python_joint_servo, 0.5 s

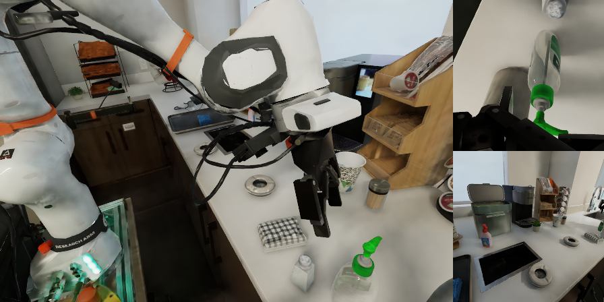R joints -3 -2 -32 -130 -27 143 43, 453 -370 182, 6 -38 -92, 87 48 -14, 88. Camera 202 -547 484, 34 80 -49, 90 -43 -9
arm.servo_j([-0.052, -0.031, -0.564, -2.267, -0.479, 2.495, 0.757])
arm.gripper.move(0.088)

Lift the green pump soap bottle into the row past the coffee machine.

arm.servo_j([-0.100, -0.130, -0.555, -2.341, -0.699, 2.605, 1.094])
